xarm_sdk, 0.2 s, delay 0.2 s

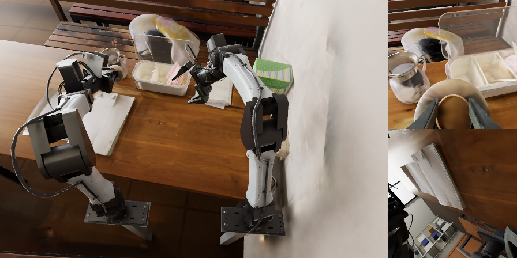R 398 37 191, -3 76 -65, -48 -58 -66, 97. L 459 308 195, 90 -29 -34, -31 -95 -2, 29. Camera -148 -18 823, 52 1 -86, 6 -100 3
right.set_servo_cartesian([397.7, 36.7, 190.7, -134.4, 22.2, -18.4])
right.set_gripper_position(843)
left.set_servo_cartesian([459.0, 308.4, 194.9, -176.7, -70.3, -21.5])
left.set_gripper_position(249)

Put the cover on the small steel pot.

right.set_servo_cartesian([404.3, 2.6, 197.8, -135.0, 6.9, -15.3])
right.set_gripper_position(850)
left.set_servo_cartesian([506.0, 340.5, 184.2, -184.2, -59.8, -1.8])
left.set_gripper_position(210)
